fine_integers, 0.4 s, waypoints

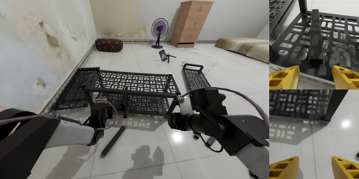R 270 -218 175, 57 0 -82, 0 -100 0, 45. L 423 166 78, 90 12 -42, 13 -99 -1, 46. Camera 59 -2 547, 76 -5 -65, -4 -100 3
26957,-21776,17522,-29968,-63,-9299,4547,42345,16606,7790,-25796,-1670,-16476,4627

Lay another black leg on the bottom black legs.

26934,-21777,17541,-29957,-82,-9315,4610,45392,16945,7303,-25628,-1760,-16459,4564
